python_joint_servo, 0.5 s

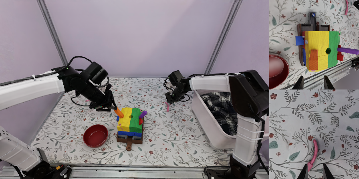R joints 26 113 78 -30 4 3, 416 -205 63, 42 12 -90, 37 -93 5, 26. L joints -44 85 76 -54 13 -46, 227 125 198, 18 -47 -87, -8 -88 46, 34. Camera -172 9 649, 77 2 -64, 2 -100 -1
right.servo_j([0.460, 1.965, 1.356, -0.531, 0.070, 0.055])
right.gripper.move(0.026)
left.servo_j([-0.765, 1.480, 1.328, -0.947, 0.219, -0.808])
left.gripper.move(0.034)

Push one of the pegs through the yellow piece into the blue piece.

right.servo_j([0.448, 2.068, 1.374, -0.444, 0.066, 0.050])
right.gripper.move(0.027)
